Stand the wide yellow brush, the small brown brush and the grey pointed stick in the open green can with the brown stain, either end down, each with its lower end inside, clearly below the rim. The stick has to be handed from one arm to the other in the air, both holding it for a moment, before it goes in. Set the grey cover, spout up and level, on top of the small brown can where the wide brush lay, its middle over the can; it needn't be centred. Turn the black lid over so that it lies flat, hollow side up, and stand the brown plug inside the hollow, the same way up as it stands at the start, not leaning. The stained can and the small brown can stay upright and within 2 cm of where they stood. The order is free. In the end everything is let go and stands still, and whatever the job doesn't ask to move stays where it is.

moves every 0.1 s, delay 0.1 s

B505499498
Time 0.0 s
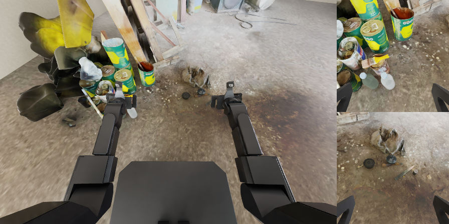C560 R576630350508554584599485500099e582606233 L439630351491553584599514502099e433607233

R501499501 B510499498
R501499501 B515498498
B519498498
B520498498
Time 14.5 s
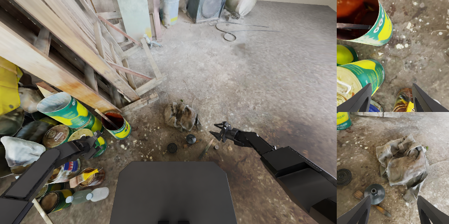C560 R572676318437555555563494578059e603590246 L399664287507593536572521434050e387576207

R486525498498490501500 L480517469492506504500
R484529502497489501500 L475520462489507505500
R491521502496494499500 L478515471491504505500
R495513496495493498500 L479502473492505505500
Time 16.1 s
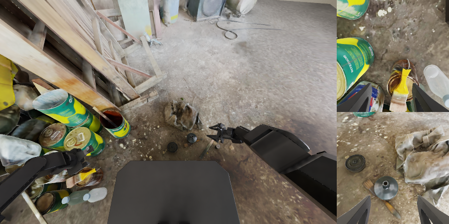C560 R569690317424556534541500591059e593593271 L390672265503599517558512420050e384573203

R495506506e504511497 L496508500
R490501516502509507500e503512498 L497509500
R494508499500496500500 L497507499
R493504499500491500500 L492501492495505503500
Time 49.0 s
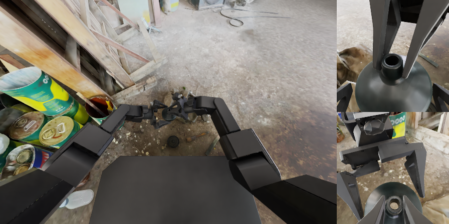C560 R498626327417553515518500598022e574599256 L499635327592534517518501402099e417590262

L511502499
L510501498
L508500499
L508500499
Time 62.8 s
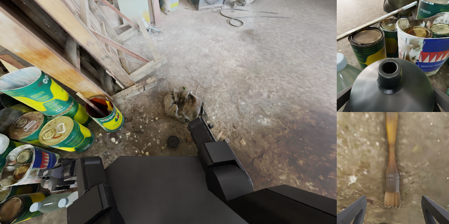C560 R542683310506600502535500406069e554604248 L365649251409534478476500597082e446605208

R505505503500500500500 L500504501
R505504503e504498505 L500503501e494499499
R506501502e504498505 L501504500e492498498
R506502505500500500500 L500504501
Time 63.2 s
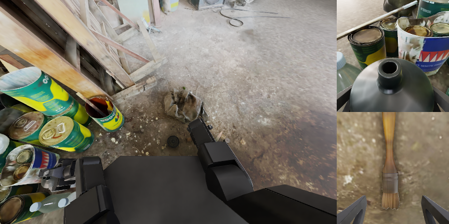C560 R541685309504600501535499406069e554604248 L365650251409534478476500597082e444605207

R506502506e505498506 L499504500e494499499
R507502505 L501506499
R508499508e505498506 L501502500e495498499
R507502508501500500500 L501504499
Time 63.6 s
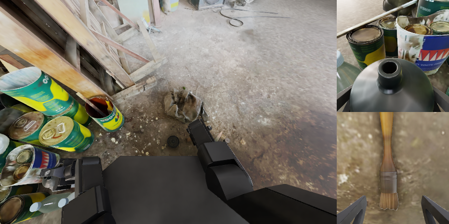C560 R540686308502600500535499406069e554604249 L364651251409534478476500597082e442604207

R508501508e506497507 L500504500e495498499
R510502506 L501505500
R512500507e506498506 L500503500e495498499
R511501506500500499500 L501505499
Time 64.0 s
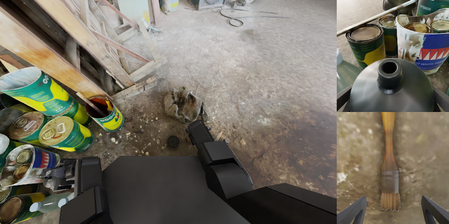C560 R538688308501600500535499406069e554603250 L364652252409534478476500597082e440604207

R512500508e507497507 L500503500e495498499
R513500508 L501503499
R513498508e508498506 Le494498498
R514500508 L501505499
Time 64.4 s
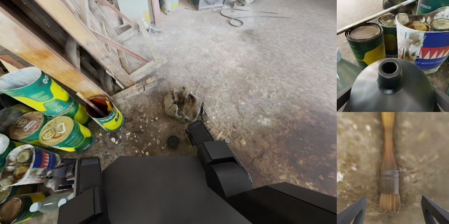C560 R537689308499600499535499406069e554603250 L365653252409534478476500597082e438604207

R515499509e508497506 L500504499e495498499
R515501508 L501506499
R514500508e508497506 L500504500e495498500
R514499507 L501504499
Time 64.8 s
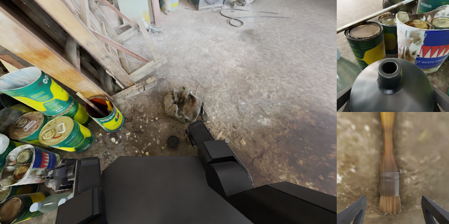C560 R538690308499600499535499406069e554603251 L364654251409534478477500597082e437603206

R515499508 L500502500
R515498509e509497506 L501502499e497499500
R514498508 L501503499
R515497509 L500502500
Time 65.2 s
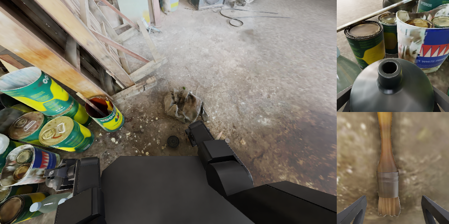C560 R538691308499600499535499406069e554603251 L365655252409535478477500597082e436603206

R514497509 L501502499
R514497509
R514497509
R513497509
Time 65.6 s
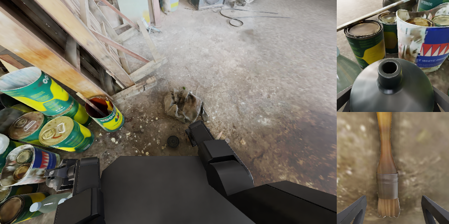C560 R538691308499600499535499406069e555603252 L364656252409534478477500597082e435603206

R513496509
R511497507
R508497505
R508497505
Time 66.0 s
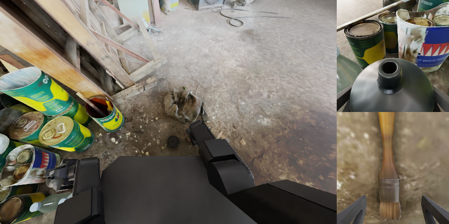C560 R539691309500600499535499406069e555603252 L364656251409534478477500597082e435603206

R508497505
R508497505
R508497505
R508498505
R508498505
R506497505
R505497505
R505497505
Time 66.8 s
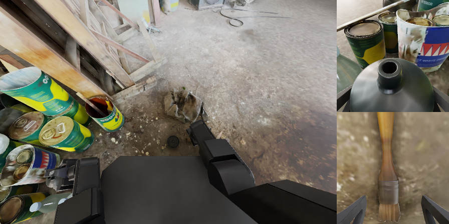C560 R540691309501600499535499406069e556603252 L364656251409534478477500597082e435603206

R505497505
R505497505
R505497505
R505498505
R504498504
R502498503
R501499501
R502499501
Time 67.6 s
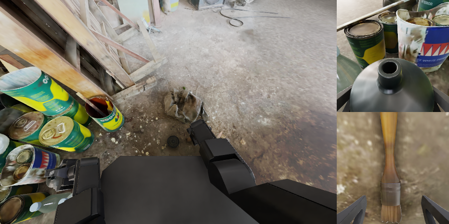C560 R541691310501600500535499406069e556602253 L365656251409534478477500597082e435603206

R502499501
R501499501
hold
R501499501
R501499501
hold
R501499501
hold
R501500501500500500490
R501500501500500500490
R501503500500500500494
R501506498
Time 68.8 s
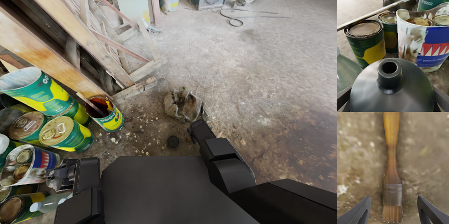C560 R541691311501600501536501407059e556602253 L365656251409534478477500597082e435603206

R500507496
R500507496
R499505497
R499504497
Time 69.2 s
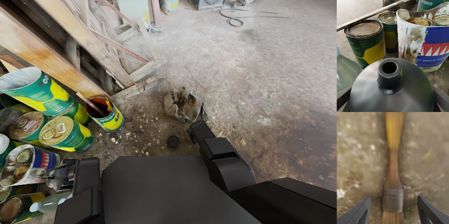C560 R542693311502600501537500407059e556602254 L365656251409534478477500597082e435603206

R498502497499502501460e504498503 L500499500500500500519
R499502497499502501460e504498502 L499499500500500500519
R503500499499499499460 L499499500500500500518
R502500499499500500475
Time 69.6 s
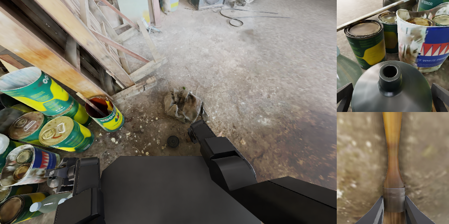C560 R541693310501600500535500406024e557602255 L365656251409534478477500597099e435603206

R501500499500500500476
R501501498500500500476
R501501497
R501498497 L502494500
R501495497 L504489501
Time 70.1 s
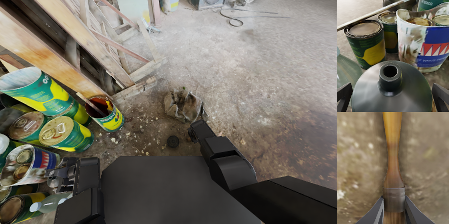C560 R541693310500600500534500406024e557602255 L365656251409535477476501597099e435603206

R501485500501499499490 L508474504
R500476504502498499490 L512464504
R499469510505495499490 L515458508501503502500
R500464515508493499490 L517458512502505501500
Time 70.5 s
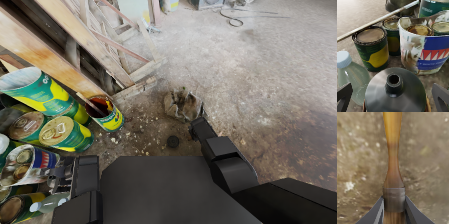C560 R541685312501600501537500407024e559602254 L369645251409535476475503597099e434602203

R499463521511490498490 L519466521501510500500
R498465521512489497490 L517471526500515500500
R496478512508492499490 L509479521500512501500
R494484507508492499490 L509481521499513501500e485494497
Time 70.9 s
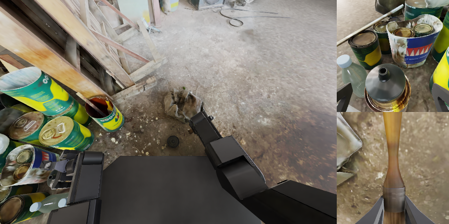C560 R541673321503599513547510412024e564602253 L376637259408538487487503599099e431601201

R494487504508491498490 L515485524498515498500e480493500
R494489501507492499490 L515489522499514498500
R492490502507492499490 L512485523499515500500
R492490502509491498490 L515485525498516498500
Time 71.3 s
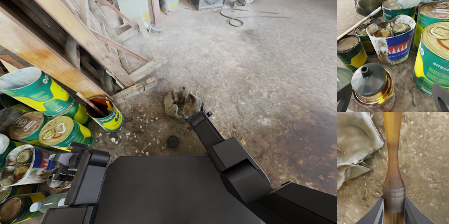C560 R539667325503597526558519421024e567602251 L382633268409541503506506600099e423598202

R492493500507492498490 L513486523499515499500
R492494498506492498490 L514487523499514499500
R491492502508491498490 L519488526497516498500
R492492500507493499490 L515489523499514498500
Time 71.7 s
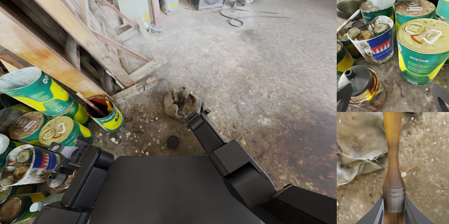C560 R536663328502593537568526431024e569602249 L389629277413545520527509596099e414595205

R492493499507492498490 L514487525499514499500
R492491501509490497490 L517484530499516498500
R493493499507492498490 L514484530501514499500
R492493499507493499490 L514483529501514499500
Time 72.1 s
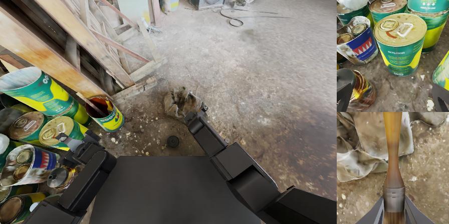C560 R533660330500589546575531441024e571602248 L394626284419548533543511590099e408593209

R490491501508491498490 L518483531500516498500e484491517
R492493499506492498490 L514483528501514499500e491495511
R493493500507492498490 L515487525500512497500
R492492502509491498490 L518486528498515497500
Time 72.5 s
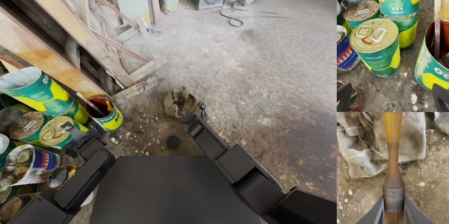C560 R530657332496583555581535453024e573602248 L401623294428552546559510580099e402590215

R493494498506493499490 L513480529501514500500e495496508
R493494498506492498490 L513480528502513500500e501500501
R491491501509490498490 L518489523499512495500
R492493499506493498490 L519492519498512496500
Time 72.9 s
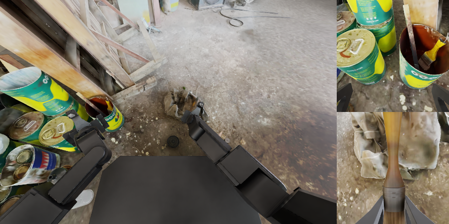C560 R526652335490575565588537470024e576601247 L408619305442557559576511564099e399588219

R493493499506493498490 L517483525501513498500
R489490502509490498490 L517480530500516498500e490492514
R493492501507492498490 L514483524500512498500e493494511
R493492500507492498490 L516481518501511498461
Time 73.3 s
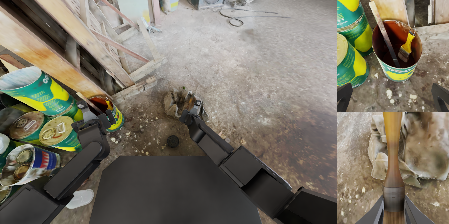C560 R524650336485569570591537483024e579600248 L416615314457561567587509549099e396586223

R489488500510490498490 L524481518500516497461
R492491498507493499490 L519481515501513498474
R492492496506493499490 L521481510501512499495
R488489496508491498490 L530482508499515498500
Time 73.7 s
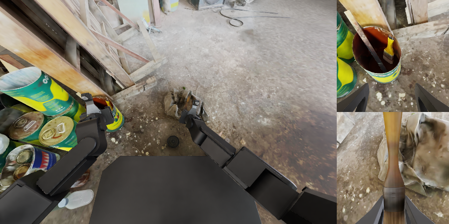C560 R520646337478561576593536498024e582600248 L424612318471564572594506533058e394584226

R490490496507492498490 L526483507500513498500
R490490495507492499490 L525480508502513498500
R489489495509491498490 L531483506499516497500
R491491495507493499490 L526483506500513498500
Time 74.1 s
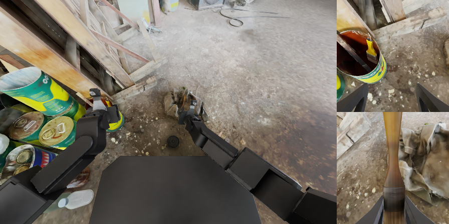C560 R516642336470553579594533513024e585599248 L436608320489567573599502512059e392582230

R490491495507492499490 L525480507501513498500
R488488495509490498490 L530483505499516498500
R491491495507492498490 L524482506501512499500
R491489497508492498490 L524482507501512498500
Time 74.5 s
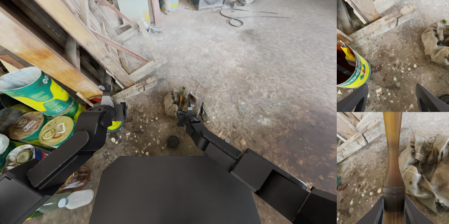C560 R513640334463547580592529525024e587598248 L445604321503569573600499496059e391580235

R488485498510491498490 L531484505499516497500
R491488498507493499490 L524483506500513498500
R490488498507492499490 L523482507501512498500
R488485498510490498490 L529484505499515498500
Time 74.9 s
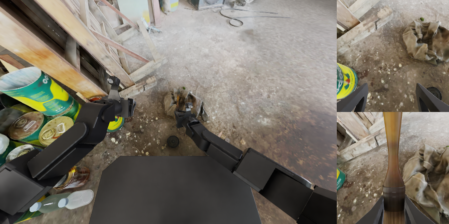C560 R509636333454539580589523540024e589596250 L458600323522570568597494475059e391579241

R491488499508493498490 L523485505500512499500
R491488498508493499490 L525483507501512498500
R488486497510490498490 L533486505499516497500
R492490498507492498490 L526486507500512498500
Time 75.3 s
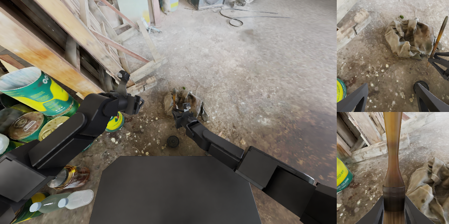C560 R505632332446531579584517551024e591595252 L467595323535571561591491459059e391577247

R493489500507493498490 L527487508499511497500
R489488497509491498490 L535488505498515496500
R490490497507492499490 L528486508500511497500
R493492499507493498490 L528488509499511497500
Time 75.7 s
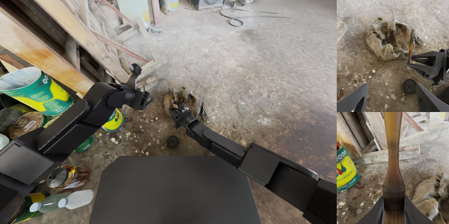C560 R501628331438524575578509562024e593593255 L478591325548570552581487443059e394576255

R492491498509492497490 L534492506498515497500
R493493499506494498490e500498503 L533497512500510498500e522506524
R496496500504496499490e500499501 L527505514500505498500e522508518
L522514512
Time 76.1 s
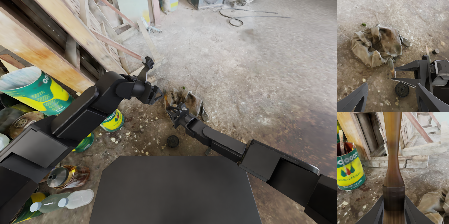C560 R497624329430518570571501571024e593591258 L489589327558570542571483431059e399577263

R502500502 L517514512
R501500502 L513510510
R501500502 L512507508
R501500502 L511505507
